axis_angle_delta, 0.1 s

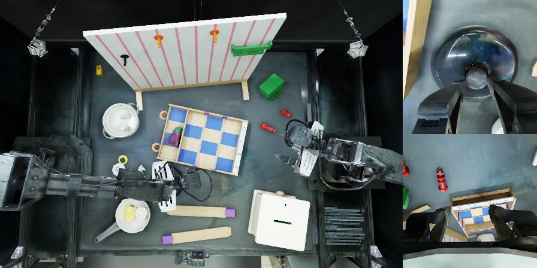R 54 -265 132, 15 54 -83, -92 37 8, 59. L -67 110 32, -1 0 -100, -98 -20 1, 24. Camera 15 -2 855, 11 -1 -99, 0 -100 1

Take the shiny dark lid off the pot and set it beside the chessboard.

right rotation: 0.96 -0.27 0.00 0.2
left position: -0.1 0.0 -0.1; rotation: 0.05 0.61 -0.79 0.5; gripper: 4.6
